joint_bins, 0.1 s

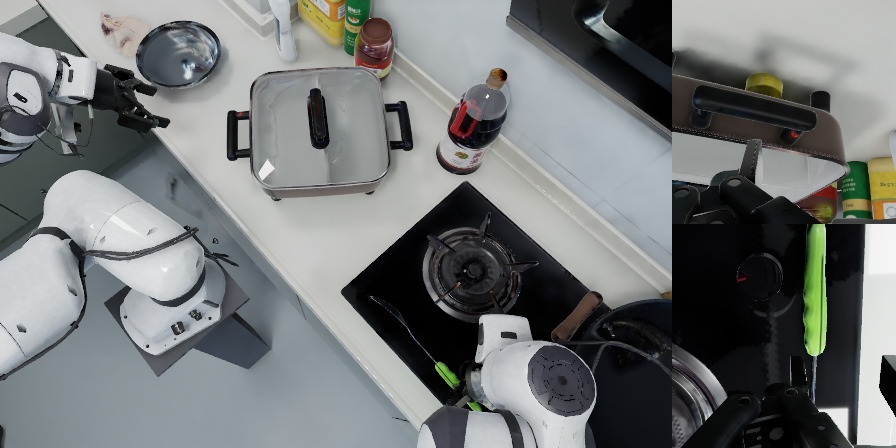R joints 40 -18 4 -163 3 148 -47, 265 -125 146, 2 3 -100, -100 5 -2, 45. L joints 14 -64 80 -164 31 131 67, 189 663 190, 60 -22 -77, 28 96 -6, 87. Camera 72 2 979, 25 27 -93, 74 -68 0

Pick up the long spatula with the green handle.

129 136 128 130 129 133 128 131 126 125 144 128 130 130 141 254
